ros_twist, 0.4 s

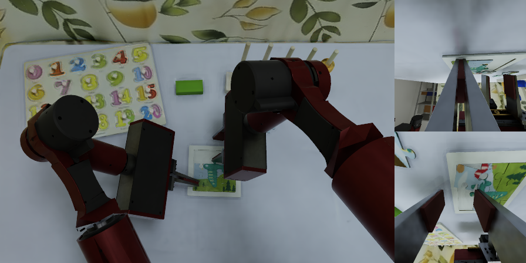R 522 37 28, 2 29 -96, -100 9 1, 41. L 456 98 21, -8 -71 -70, 99 -13 1, 0. Camera 327 106 655, 35 -4 -94, -4 -100 3

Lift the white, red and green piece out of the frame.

right_twist: {linear: {x: -0.005, y: -0.012, z: 0.006}, angular: {x: -0.27, y: 0.04, z: -0.20}}
right_gripper: {position: 0.047}
left_twist: {linear: {x: 0.000, y: 0.000, z: 0.000}, angular: {x: 0.00, y: 0.00, z: 0.00}}
left_gripper: {position: 0.000}
